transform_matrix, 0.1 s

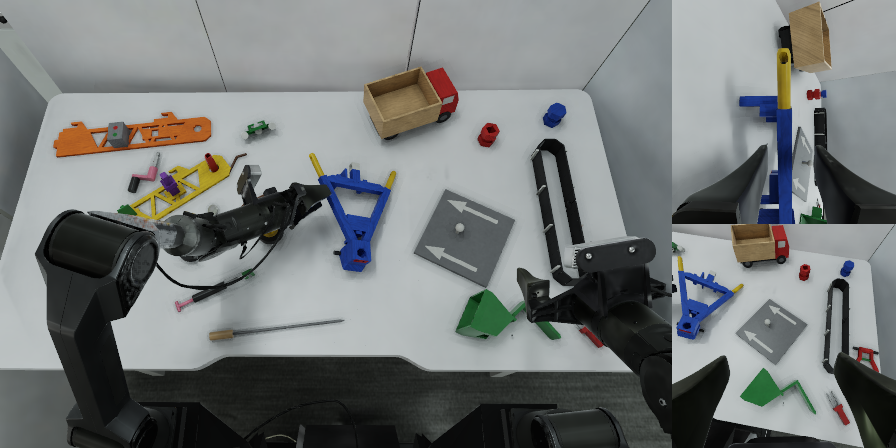R 195 -279 256, 70 11 -71, 19 -98 4, 91. L 389 45 84, 50 -78 -37, 3 -41 91, 39. Camera 2 -3 847, 40 2 -92, 1 -100 -2
right matrix: 0.692 0.189 0.697 0.195 0.162 -0.981 0.106 -0.279 0.704 0.039 -0.709 0.256; gripper: 0.091
left matrix: 0.863 0.033 0.504 0.389 0.471 -0.410 -0.781 0.045 0.181 0.911 -0.370 0.084; gripper: 0.039

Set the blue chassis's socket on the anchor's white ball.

right matrix: 0.692 0.190 0.697 0.195 0.163 -0.981 0.105 -0.279 0.703 0.041 -0.710 0.256; gripper: 0.090
left matrix: 0.856 0.048 0.515 0.397 0.484 -0.423 -0.766 0.040 0.181 0.905 -0.386 0.077; gripper: 0.038
